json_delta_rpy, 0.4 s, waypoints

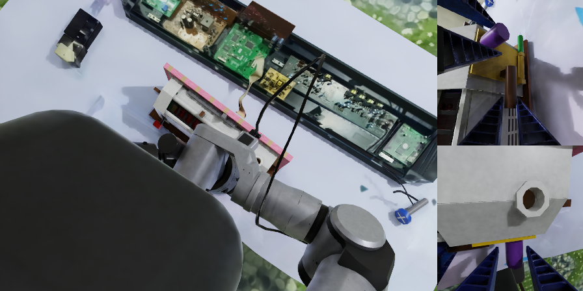R 224 -73 104, 16 -25 -95, -8 -97 24, 40. L 234 6 65, 45 -75 -48, -70 3 -71, 20. Camera 145 -71 989, 15 10 -98, 54 -84 0

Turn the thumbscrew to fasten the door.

{"right": {"position": {"x": 3.0, "y": -0.1, "z": 0.4}, "rotation": {"roll": -10.9, "pitch": 0.7, "yaw": 0.1}, "grip": 0.00}, "left": {"position": {"x": 0.2, "y": -0.1, "z": 0.2}, "grip": 0.18}}
